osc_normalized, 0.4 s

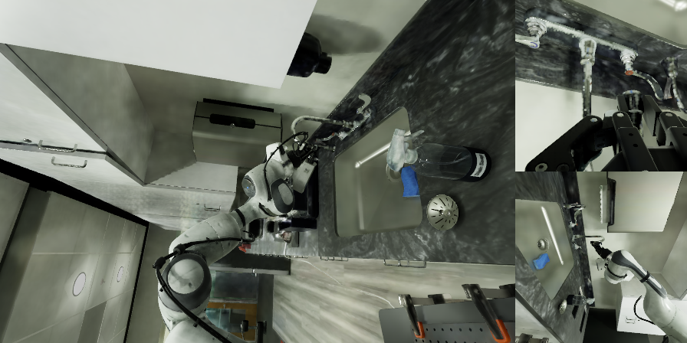R 734 127 216, 66 16 -74, -22 97 1, 23. Camera 130 -600 555, 54 83 -14, 2 -18 -98

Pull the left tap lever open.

[-0.140, 0.039, -0.007, 0.001, 0.004, 0.022, 0.00]
